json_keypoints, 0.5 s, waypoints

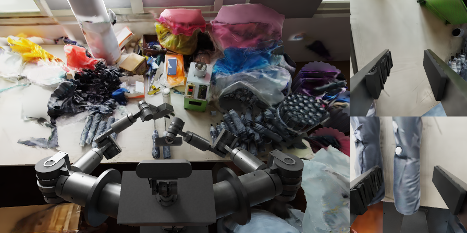R 357 34 93, 24 12 -96, 8 -99 -11, 59. L 568 9 118, 19 -55 -81, 7 -82 57, 36. Camera -181 -44 1422, 50 2 -87, -1 -100 -2
{"right": {"points": [328.3, 19.4, 208.5, 353.5, 73.2, 97.0, 359.5, -5.4, 88.6]}, "left": {"points": [544.4, 75.5, 215.6, 569.7, -13.6, 134.2, 565.8, 32.1, 102.2]}}

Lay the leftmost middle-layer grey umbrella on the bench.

{"right": {"points": [400.3, -142.6, 212.0, 423.4, -92.0, 98.8, 431.5, -169.2, 92.7]}, "left": {"points": [544.4, 75.2, 215.5, 569.7, -13.7, 134.2, 565.8, 31.8, 102.3]}}
